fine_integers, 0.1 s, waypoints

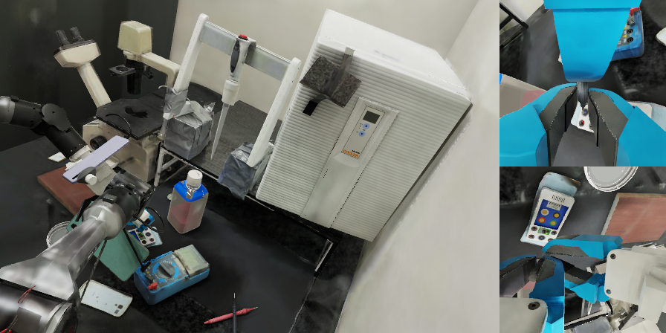R 327 -147 137, 52 28 -80, 4 94 35, 10. L 352 -132 101, 14 -78 -61, -84 23 -49, 11. Camera -220 -494 806, 81 19 -56, 39 -88 28
32675,-14723,13656,1766,25593,4499,1043,35175,-13246,10061,13371,-21979,11767,1076

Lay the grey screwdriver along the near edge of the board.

32618,-14668,13596,1818,25578,4537,2612,35176,-13237,10066,13268,-22035,11717,0
